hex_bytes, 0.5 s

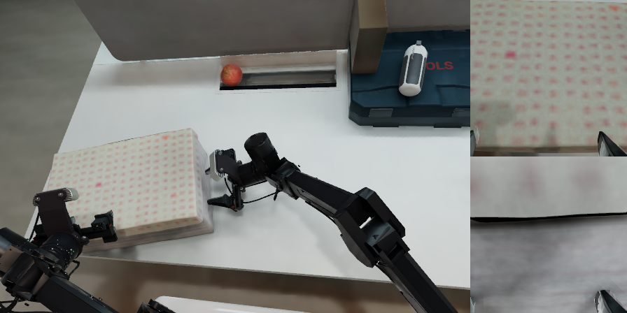R -226 819 378, -96 28 -10, -9 5 99, 88. L -429 632 241, -6 66 75, 100 -1 9, 84. Camera 879, -17 86 48, 98 19 0

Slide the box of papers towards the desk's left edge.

81481985880581C7F30137067DD8438357407E909A
